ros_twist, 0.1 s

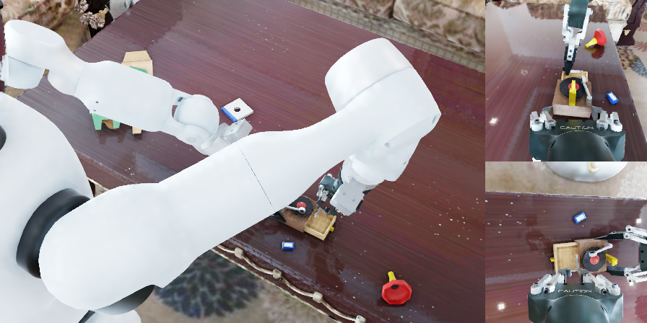R 503 -267 49, 11 31 -94, 0 95 31, 24. L 487 -192 15, 10 -76 -64, -99 -13 0, 69. Camera -165 -493 1064, 52 34 -78, 54 -84 0

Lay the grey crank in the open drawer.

right_twist: {linear: {x: 0.000, y: 0.000, z: 0.000}, angular: {x: 0.00, y: 0.00, z: 0.00}}
right_gripper: {position: 0.017}
left_twist: {linear: {x: 0.000, y: 0.000, z: 0.000}, angular: {x: 0.00, y: 0.00, z: 0.00}}
left_gripper: {position: 0.027}
